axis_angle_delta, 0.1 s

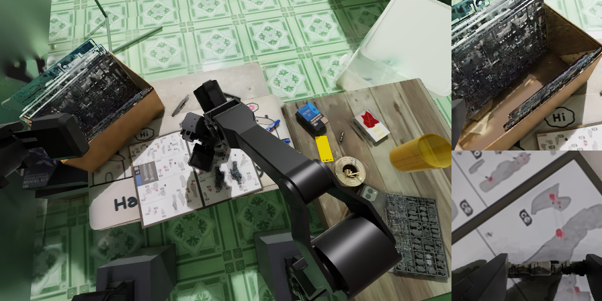R 379 -16 30, 19 39 -90, 90 -44 0, 41. L 352 230 280, 75 2 -66, 2 -100 0, 86. Camera 177 -56 584, 29 -4 -96, -13 -99 0

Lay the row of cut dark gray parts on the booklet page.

right position: -0.4 -0.3 -0.1; rotation: 0.26 -0.01 0.97 1.6; gripper: 3.7
left position: 0.0 0.0 0.0; rotation: 0.38 -0.84 -0.39 0.1
